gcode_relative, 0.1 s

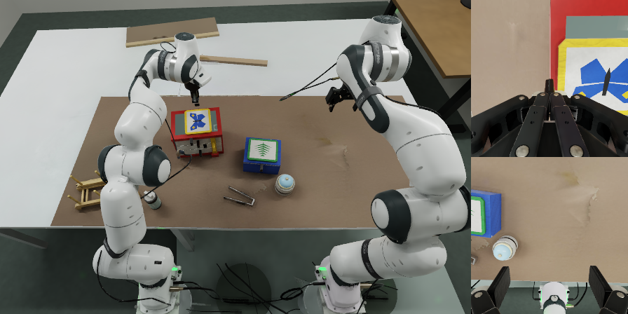R 507 -350 379, -6 0 -100, 3 -100 -1, 87. L 692 233 217, -1 0 -100, -99 -11 1, 0. Camera -143 49 1130, 51 0 -86, 0 -100 -1

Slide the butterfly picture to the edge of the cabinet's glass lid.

T2 G91 G1 X-7.1 Y0.1 Z-3.2
